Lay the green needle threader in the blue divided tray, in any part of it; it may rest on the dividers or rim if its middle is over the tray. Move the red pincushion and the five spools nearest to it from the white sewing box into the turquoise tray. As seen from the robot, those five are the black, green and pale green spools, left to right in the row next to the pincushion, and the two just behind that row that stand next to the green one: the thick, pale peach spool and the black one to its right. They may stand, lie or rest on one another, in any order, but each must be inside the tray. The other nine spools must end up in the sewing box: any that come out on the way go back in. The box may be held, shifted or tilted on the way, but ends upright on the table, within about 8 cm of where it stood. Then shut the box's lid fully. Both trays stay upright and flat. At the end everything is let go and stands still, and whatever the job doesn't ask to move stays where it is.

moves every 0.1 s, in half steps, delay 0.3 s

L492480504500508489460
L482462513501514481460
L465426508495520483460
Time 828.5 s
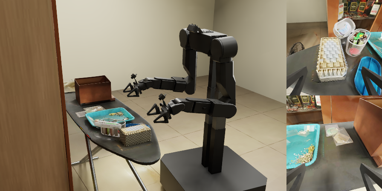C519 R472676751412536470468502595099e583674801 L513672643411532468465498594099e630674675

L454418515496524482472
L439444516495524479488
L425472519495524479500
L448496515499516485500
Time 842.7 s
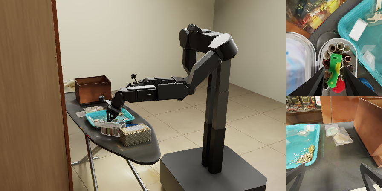C519 R472676751412536470468502595099e583674801 L455681654459591510523500597034e553634647

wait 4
L498502499501514498500
L500506496501526498500
L501510485501516498500
L506516483499506497500
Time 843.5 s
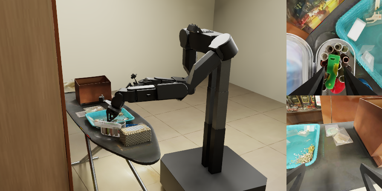C519 R472676751412536470468502595099e583674801 L455682656460591511527500596034e553633648

L510524489
L508522490
L503516491
L503514491
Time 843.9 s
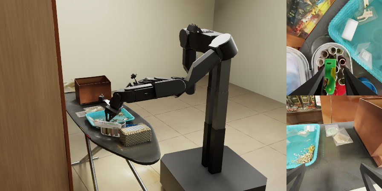C519 R472676751412536470468502595099e583674801 L454683657461591516538500592034e550628647

L504508489
L503504492
L503502492
L503502492
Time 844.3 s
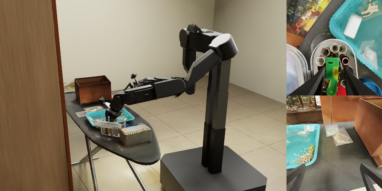C519 R472676751412536470468502595099e583674801 L455686655462591516538500593034e550627647

L502500494
L502500494
L500500496
hold
L501500496
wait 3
L500500500500500500495
L500500500500500500495
L500500500500500500494
L500500500500500500494
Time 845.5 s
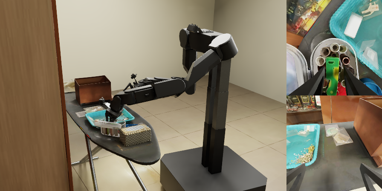C519 R472676751412536470468502595099e583674801 L455686655462591516538500593033e549627647

L500500500500500500494
L500500500500500500494
L500500500500500500494
L500500500500500500495
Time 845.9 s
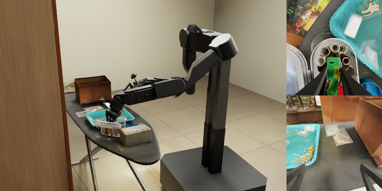C519 R472676751412536470468502595099e583674801 L455686655462591516538500593024e549627647

hold
hold
L500500500500500500507
hold
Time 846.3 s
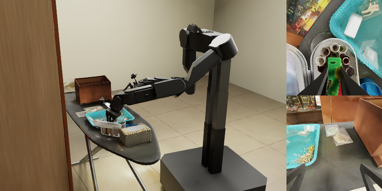C519 R472676751412536470468502595099e583674801 L455686655462591516538500593021e549627647

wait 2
L500484500
L500466500500500504500
L500454506503500510500
L508456503503498510500
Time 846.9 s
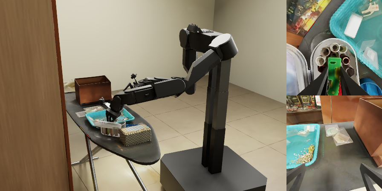C519 R472676751412536470468502595099e583674801 L455686655462591515538500593021e550628647

L539486515503492510500
L563502525503486514500
L552510528504494512500
L550506527502494511500
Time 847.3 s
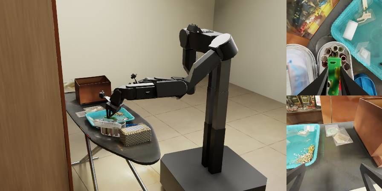C519 R472676751412536470468502595099e583674801 L455676656459590513537503593021e553631646

L553488519501488513500
L566496529501490515500
L575520528502486511500
L573516527503484514500
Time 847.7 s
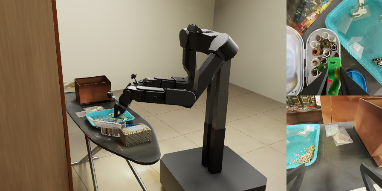C519 R472676751412536470468502595099e583674801 L465677660452587510529504596021e566646647

L564510524501486513500
L547530517503494499500
L528544510505498487500
L519548505504498482500
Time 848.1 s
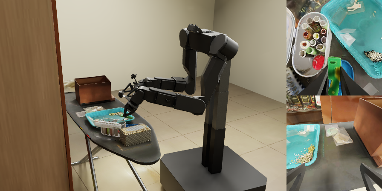C519 R472676751412536470468502595099e583674801 L478680666444583505518507598021e580658651

L516542502506498485500
L509536503504500489500
L506534507504500489500
L506536507504500489500
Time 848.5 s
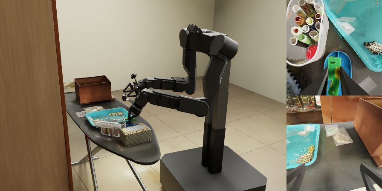C519 R472676751412536470468502595099e583674801 L483685666449586504516505599021e584661653

L501528509505500491500
L498518510505500493500e489492494
L497514509504500495500e490492492
L499514502500502494500
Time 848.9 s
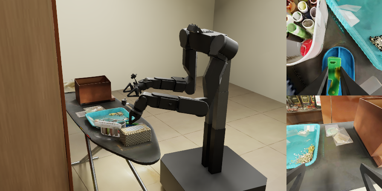C519 R472676751412536470468502595099e583674801 L484691665455589504516503599021e584661653

L501518496502500494500
L501518498502500494500
L502512501
L499504502
